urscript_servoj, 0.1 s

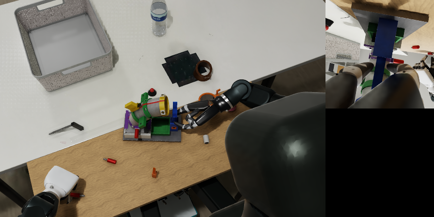R joints -54 -37 64 30 -138 25 -63, 462 -50 80, 42 82 -39, -91 39 -18, 20, tips -21 55 216, -14 92 210, -21 60 145, -42 70 137, -64 81 133. L joints -40 74 -67 -9 34 -5 -14, 366 339 22, -15 -13 -98, 87 -50 -7, 21, tips 24 97 184, 18 139 182, 26 99 132, 45 106 120, 66 117 112. Camera -4 184 1107, 44 -18 -88, -38 -93 0
servoj([-0.9379, -0.6391, 1.1155, 0.5196, -2.4023, 0.4368, -1.0976]) # right
rq_move(205) # right
set_thumb([-0.021, 0.055, 0.216]) # right
set_index([-0.014, 0.092, 0.210]) # right
set_middle([-0.021, 0.060, 0.145]) # right
set_ring([-0.042, 0.070, 0.137]) # right
set_little([-0.064, 0.081, 0.133]) # right
servoj([-0.6992, 1.2899, -1.1727, -0.1576, 0.5925, -0.0787, -0.2418]) # left
rq_move(204) # left
set_thumb([0.024, 0.097, 0.184]) # left
set_index([0.018, 0.139, 0.182]) # left
set_middle([0.026, 0.099, 0.132]) # left
set_ring([0.045, 0.106, 0.120]) # left
set_little([0.066, 0.117, 0.112]) # left

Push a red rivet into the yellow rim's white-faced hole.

rq_move(185) # right
set_index([-0.014, 0.091, 0.210]) # right
servoj([-0.6888, 1.2764, -1.1756, -0.1427, 0.6011, -0.0716, -0.2320]) # left
rq_move(183) # left
